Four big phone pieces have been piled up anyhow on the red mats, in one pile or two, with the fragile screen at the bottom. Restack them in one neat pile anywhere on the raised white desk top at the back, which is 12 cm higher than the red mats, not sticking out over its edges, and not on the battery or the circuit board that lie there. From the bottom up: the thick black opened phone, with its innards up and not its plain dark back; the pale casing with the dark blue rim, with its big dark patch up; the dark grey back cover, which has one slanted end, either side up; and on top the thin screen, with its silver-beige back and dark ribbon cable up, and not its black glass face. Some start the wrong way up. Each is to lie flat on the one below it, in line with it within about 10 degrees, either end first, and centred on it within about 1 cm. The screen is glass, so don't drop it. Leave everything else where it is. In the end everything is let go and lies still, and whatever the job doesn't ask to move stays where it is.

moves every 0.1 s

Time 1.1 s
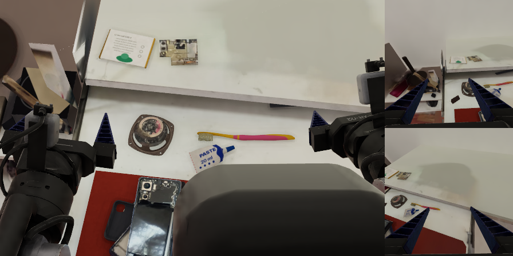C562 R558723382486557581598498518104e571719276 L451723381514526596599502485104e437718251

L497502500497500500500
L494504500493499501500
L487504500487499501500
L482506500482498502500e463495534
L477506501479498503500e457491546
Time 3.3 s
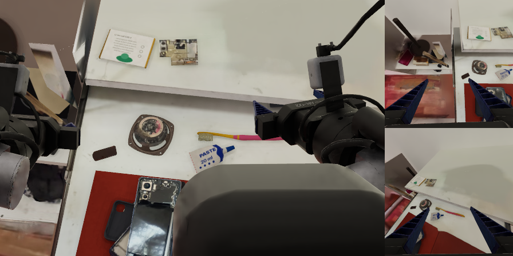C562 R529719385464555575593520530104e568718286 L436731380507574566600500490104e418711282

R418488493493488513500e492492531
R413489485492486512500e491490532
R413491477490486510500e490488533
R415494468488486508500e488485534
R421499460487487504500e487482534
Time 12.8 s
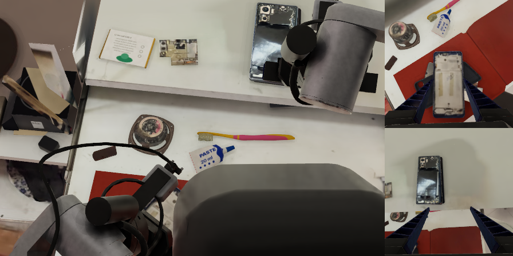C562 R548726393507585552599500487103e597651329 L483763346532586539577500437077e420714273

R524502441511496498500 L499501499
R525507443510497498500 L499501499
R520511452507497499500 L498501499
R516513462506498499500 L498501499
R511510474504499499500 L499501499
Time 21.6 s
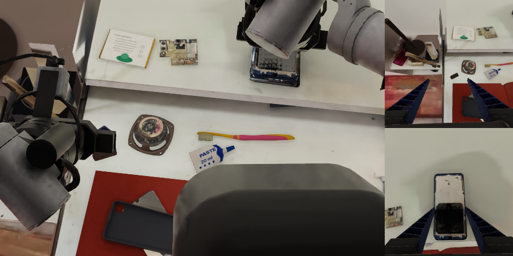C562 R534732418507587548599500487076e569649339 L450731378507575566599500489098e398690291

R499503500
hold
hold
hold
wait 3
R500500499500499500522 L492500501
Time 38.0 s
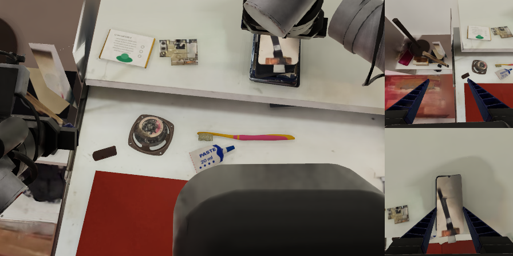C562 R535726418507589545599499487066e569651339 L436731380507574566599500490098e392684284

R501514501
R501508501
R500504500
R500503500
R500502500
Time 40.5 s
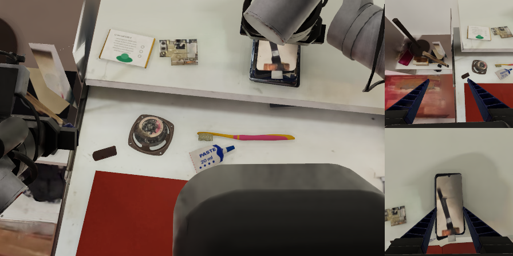C562 R535729418507589546599500486070e569652339 L436731380507574566599500490098e392684284

R500501500500500500522
R500501500500500500513
R499498501
R500492501
R500486501
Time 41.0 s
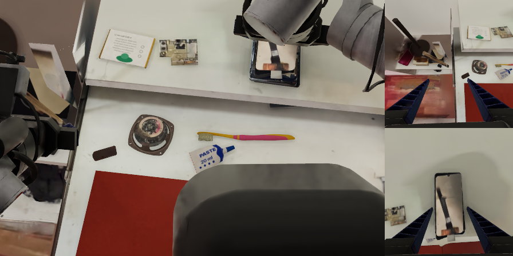C562 R535729418507589545599500486087e569652339 L436731380507574566599500490098e392684284

R507480492
R514478482
R525481468
R530486458
R532490455
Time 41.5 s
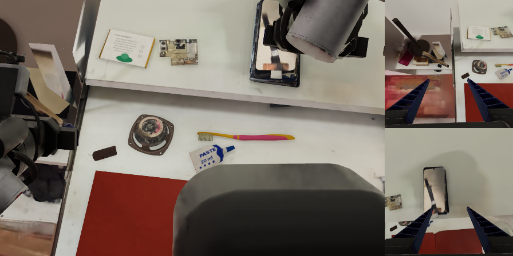C562 R547719404507589546599500484087e589644333 L436731380507574566599500490098e392684284

R530490457
R525491465
R520493471
R513495481
R509496488
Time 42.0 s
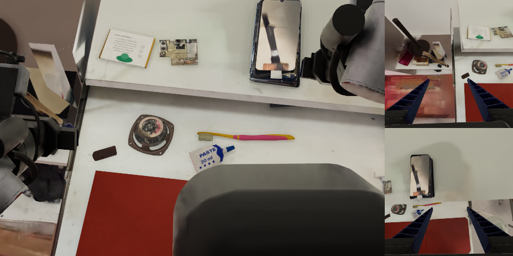C562 R557716389507589546599500486087e604640323 L436731380507574566599500490098e392684284

R504497494
R502499498
hold
hold
hold
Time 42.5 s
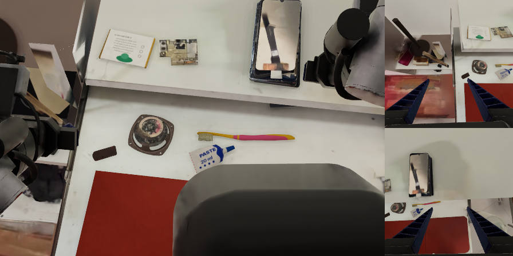C562 R558716388507589546599500486087e605639322 L436731380507574566599500490098e392684284

hold
hold
hold
hold
hold
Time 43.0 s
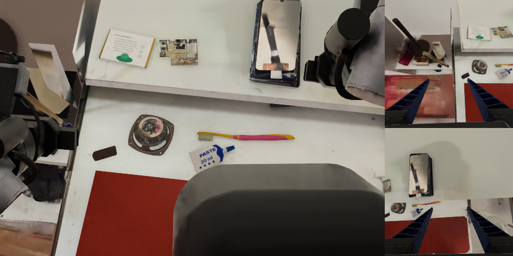C562 R558715388507589546599500486087e605639322 L436731380507574566599500490098e392684284

hold
hold
hold
hold
hold
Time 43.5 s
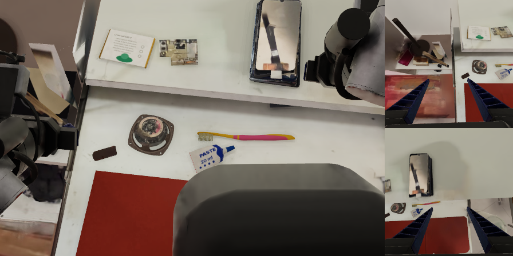C562 R558715388507589546599500486087e605639322 L436731380507574566599500490098e392684284

done
